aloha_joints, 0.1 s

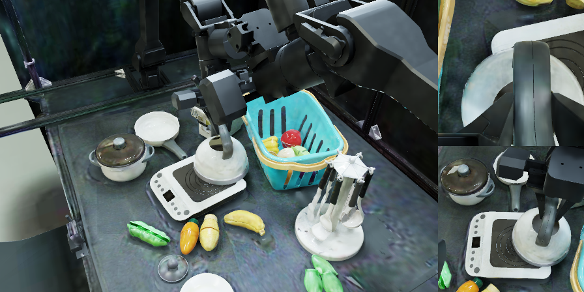R joints 1 74 85 -53 0 -1, -36 -111 340, -8 74 -67, 99 11 0, 86. L joints 9 104 88 -49 5 10, 10 29 153, -7 -42 -90, -99 14 0, 17. Camera -300 -525 672, 35 65 -67, 88 -48 0
[0.162, 1.808, 1.534, -0.864, 0.088, 0.182, 0.20, 0.013, 1.291, 1.480, -0.920, -0.005, -0.012, 1.00]

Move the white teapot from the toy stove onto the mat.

[0.160, 1.809, 1.535, -0.866, 0.086, 0.182, 0.01, 0.013, 1.291, 1.480, -0.920, -0.005, -0.012, 1.00]
